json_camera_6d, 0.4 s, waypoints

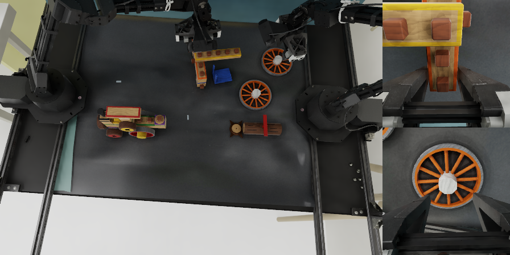R 319 -270 850, -2 26 96, -23 -94 25, 54. L 20 -299 871, -1 29 96, -99 11 -4, 31. Camera 811, 1 -27 -96
{"right": {"position": [0.319, -0.270, 0.850], "rotation": [-0.972, 0.221, -0.079, -0.234, -0.939, 0.252], "gripper": 0.054}, "left": {"position": [0.020, -0.299, 0.871], "rotation": [0.122, 0.950, -0.288, -0.992, 0.114, -0.045], "gripper": 0.031}}

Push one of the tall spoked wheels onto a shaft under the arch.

{"right": {"position": [0.322, -0.266, 0.851], "rotation": [-0.970, 0.231, -0.077, -0.243, -0.932, 0.267], "gripper": 0.054}, "left": {"position": [0.020, -0.299, 0.871], "rotation": [0.122, 0.950, -0.288, -0.992, 0.114, -0.045], "gripper": 0.000}}
